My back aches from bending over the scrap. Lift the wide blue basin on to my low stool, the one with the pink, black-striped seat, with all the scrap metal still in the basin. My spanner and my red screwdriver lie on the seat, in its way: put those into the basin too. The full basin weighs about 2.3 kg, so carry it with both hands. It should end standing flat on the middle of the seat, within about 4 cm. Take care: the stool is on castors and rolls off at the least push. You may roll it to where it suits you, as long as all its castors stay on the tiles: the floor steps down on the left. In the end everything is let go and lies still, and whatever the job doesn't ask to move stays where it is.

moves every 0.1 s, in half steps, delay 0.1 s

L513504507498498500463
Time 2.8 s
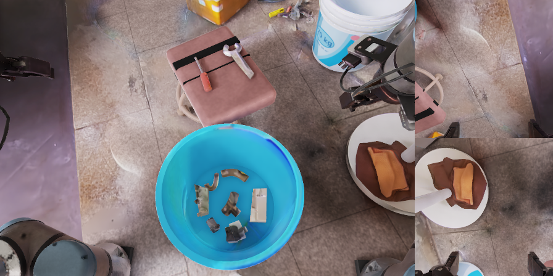C562 R574634337513594530401516494087 L391611356502586550400500505088

L528508513496496498463
L557516528494494499463
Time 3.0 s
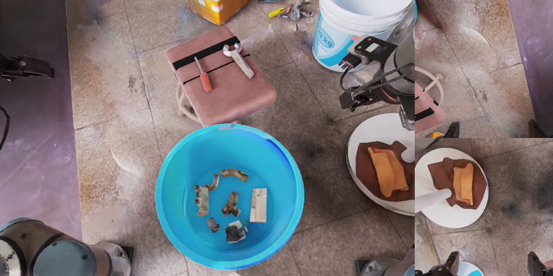C562 R574634337513594530401516494087 L392612356502587550400500504088

L583520541490490497490
L617530557486486498477
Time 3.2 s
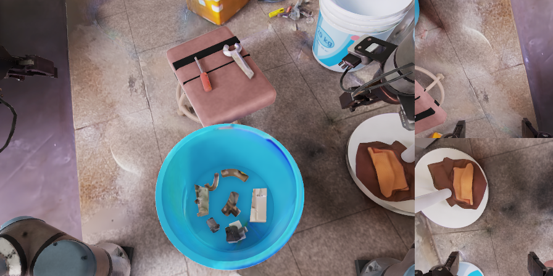C562 R574634337513594530401516494087 L395613358502587549400501503060

L643536569483484496491
L664544578479480496500
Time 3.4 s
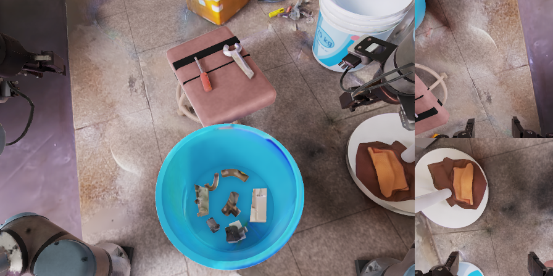C562 R574634337513594530401516494087 L402614361501589546400501500051

L677548585479480496500
L685552588477478496500
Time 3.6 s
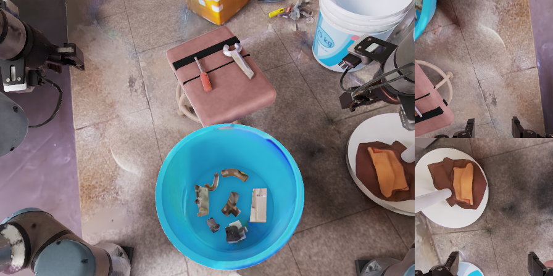C562 R574634337513594530401516494087 L412617366500591542400502495051

L689556589477478496500
L689558589477478496500
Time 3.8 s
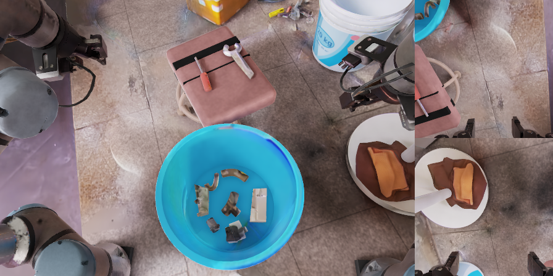C562 R574634337513594530401516494087 L423620372499593538400503491051

L691562589477478495500
L689564589477478495500
